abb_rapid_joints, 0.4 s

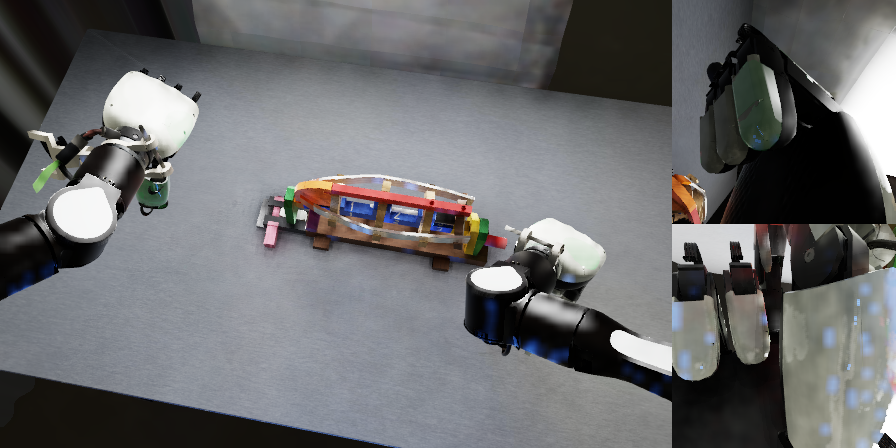R joints -29 -78 57 -68 -88 49, 410 -208 35, 27 23 -94, -63 78 1, 9, tips 39 90 66, 42 58 73, 24 77 -1, 40 74 -13, 55 71 -26. L joints 30 -39 51 104 31 -35, 484 294 138, 17 -3 -99, 98 -11 17, 89, tips 14 -131 84, 17 -18 93, 15 -74 14, 32 -73 3, 49 -72 -7. Camera 152 16 750, 40 6 -92, 14 -99 0
T_ROB_R: MoveAbsJ [-29.1,-78.3,56.7,-67.7,-88.1,49.3], vmax, fine, tool0;
T_ROB_R: g_MoveTo 9.1;
T_ROB_R: Set_thumb [38.7,89.9,65.8];
T_ROB_R: Set_index [42.1,58.1,73.1];
T_ROB_R: Set_middle [23.9,77.0,-0.6];
T_ROB_R: Set_ring [39.7,74.1,-13.3];
T_ROB_R: Set_little [54.9,71.3,-26.0];
T_ROB_L: MoveAbsJ [29.6,-39.3,51.3,104.1,31.0,-34.8], vmax, fine, tool0;
T_ROB_L: g_MoveTo 88.7;
T_ROB_L: Set_thumb [13.5,-131.0,83.9];
T_ROB_L: Set_index [17.4,-18.3,93.4];
T_ROB_L: Set_middle [15.5,-73.6,13.5];
T_ROB_L: Set_ring [31.9,-73.4,2.7];
T_ROB_L: Set_little [49.1,-72.4,-6.8];

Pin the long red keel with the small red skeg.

T_ROB_R: MoveAbsJ [-27.6,-75.9,51.9,-69.0,-87.4,50.4], vmax, fine, tool0;
T_ROB_R: g_MoveTo 0.0;
T_ROB_R: Set_thumb [38.7,90.0,65.8];
T_ROB_R: Set_ring [39.6,74.1,-13.4];
T_ROB_R: Set_little [54.8,71.2,-26.0];
T_ROB_L: MoveAbsJ [29.8,-38.1,52.2,103.7,27.3,-39.6], vmax, fine, tool0;
T_ROB_L: g_MoveTo 93.8;
T_ROB_L: Set_thumb [13.6,-130.9,83.9];
T_ROB_L: Set_index [17.4,-18.5,93.4];
T_ROB_L: Set_ring [32.0,-73.4,2.8];
